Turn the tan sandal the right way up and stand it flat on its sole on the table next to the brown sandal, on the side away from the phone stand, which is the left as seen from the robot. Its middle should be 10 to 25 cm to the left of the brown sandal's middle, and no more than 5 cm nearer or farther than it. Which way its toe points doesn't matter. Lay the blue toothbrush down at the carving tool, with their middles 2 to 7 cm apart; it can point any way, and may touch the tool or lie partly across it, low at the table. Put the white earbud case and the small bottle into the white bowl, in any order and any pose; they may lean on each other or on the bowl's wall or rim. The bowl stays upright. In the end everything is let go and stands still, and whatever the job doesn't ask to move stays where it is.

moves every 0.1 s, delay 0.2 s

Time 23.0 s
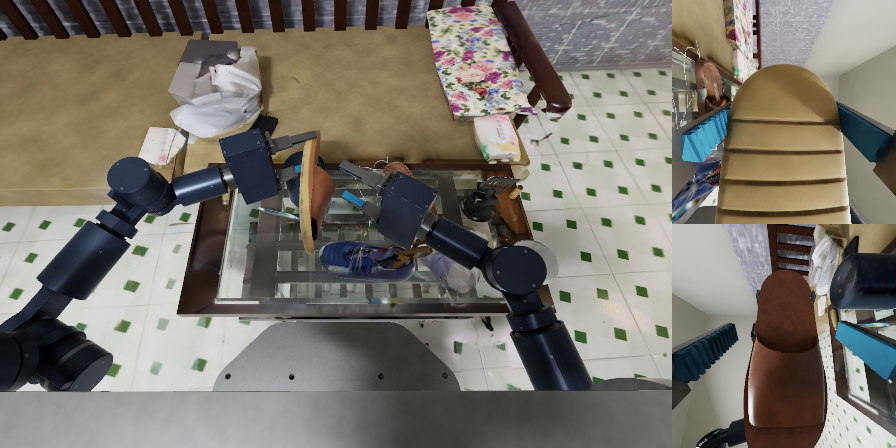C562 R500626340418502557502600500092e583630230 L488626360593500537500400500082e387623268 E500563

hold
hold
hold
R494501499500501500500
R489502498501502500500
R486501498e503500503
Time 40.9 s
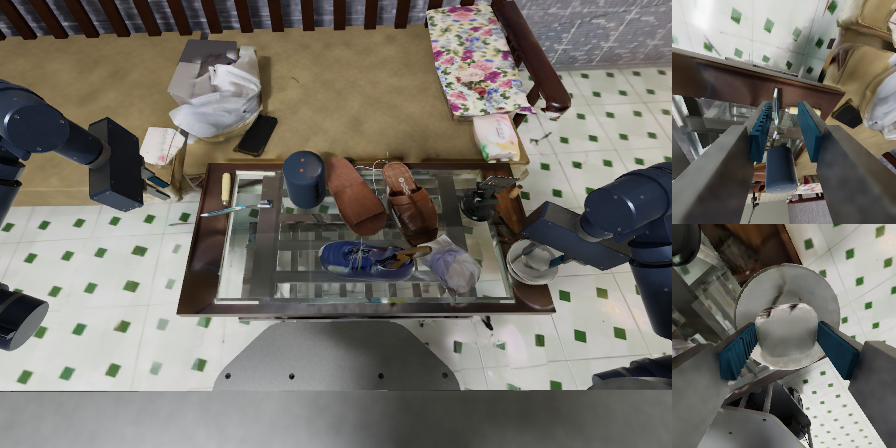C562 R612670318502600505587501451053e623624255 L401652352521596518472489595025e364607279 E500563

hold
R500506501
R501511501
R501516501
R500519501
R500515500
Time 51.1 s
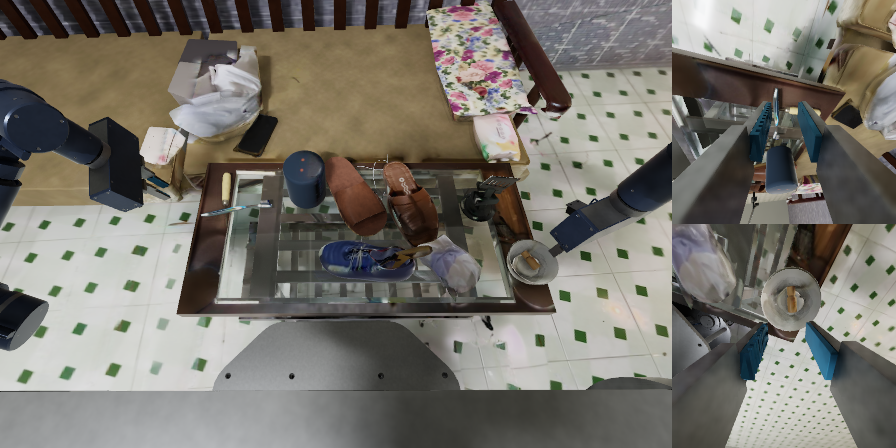C562 R610646315501600497592500539035e660579272 L401652352521596518472489595024e364607279 E500563

hold
hold
hold
hold
hold
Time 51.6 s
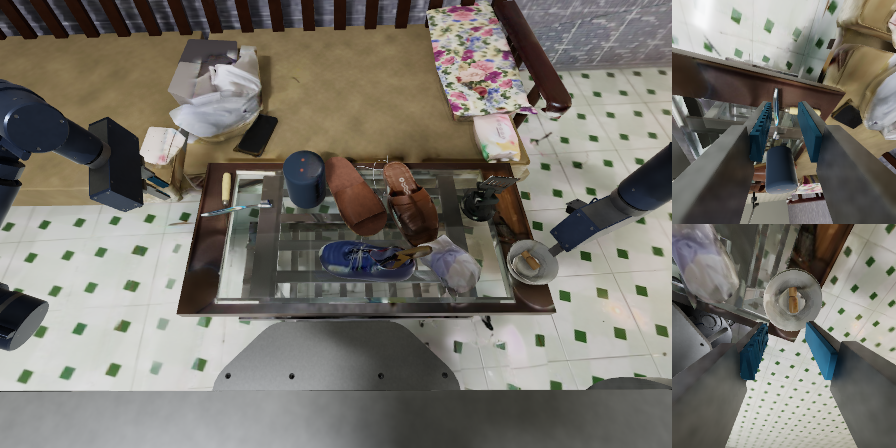C562 R610646315501600497592500539035e659580272 L401652352521596518472489595024e364607279 E500563

hold
hold
hold
hold
hold
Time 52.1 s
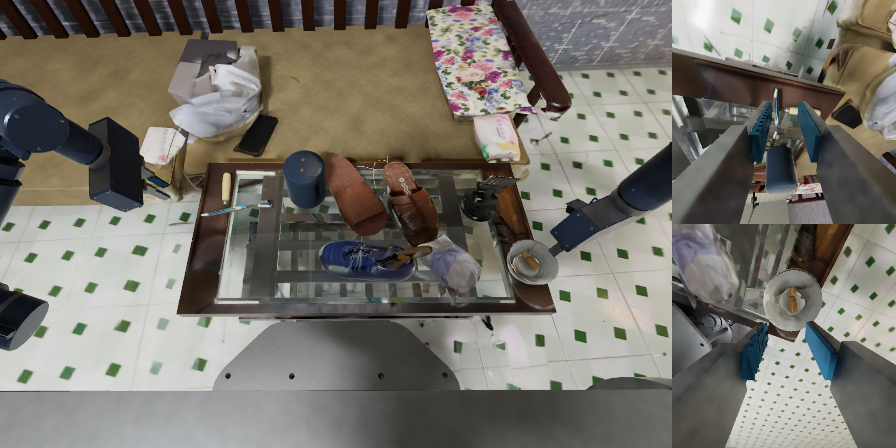C562 R610646315501600497592500539035e659580272 L401652352521596518472489595024e364607279 E500563

hold
hold
hold
hold
hold
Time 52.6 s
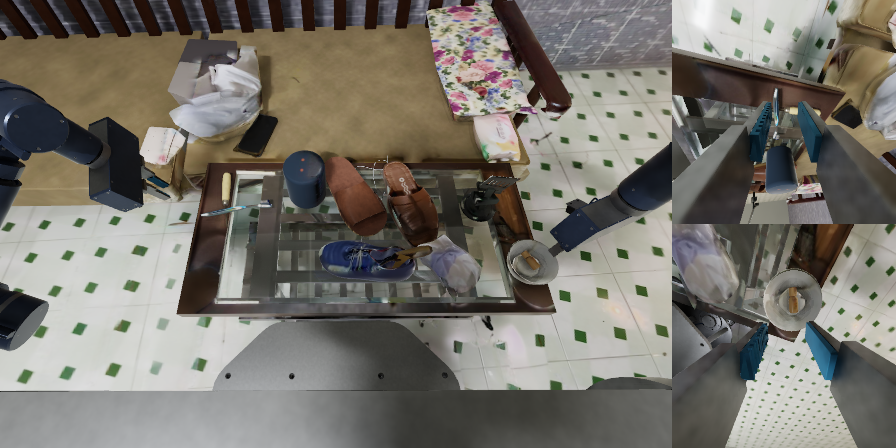C562 R610646315501600497592500539035e659580272 L401652352521596518472489595024e364607279 E500563

done
